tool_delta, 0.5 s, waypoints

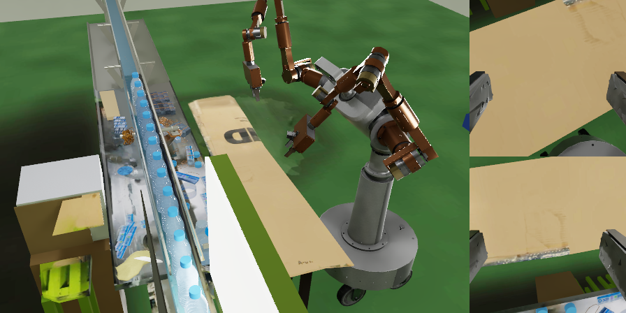R 97 947 1871, 18 98 -12, 19 -15 -97, 57. L 224 1064 1605, -55 83 13, 12 -8 99, 58. Base. Camera 1222, 0 56 83, 100 0 0

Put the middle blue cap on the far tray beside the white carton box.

R500500500500500500499 L500500500500500500498 B519484503
